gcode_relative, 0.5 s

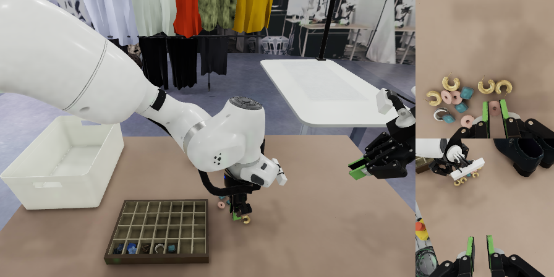R 310 -339 207, 22 53 -82, 92 -38 0, 22. L 336 -73 23, 0 0 -100, -97 -25 0, 21. Camera -95 4 577, 82 0 -57, 0 -100 0

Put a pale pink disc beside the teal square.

T1 G91 G1 X0.0 Y0.0 Z0.0 A0.0 B0.0 C0.0 S21.7
T2 G91 G1 X-0.1 Y-0.3 Z30.5 A0.0 B0.0 C0.0 S0.1
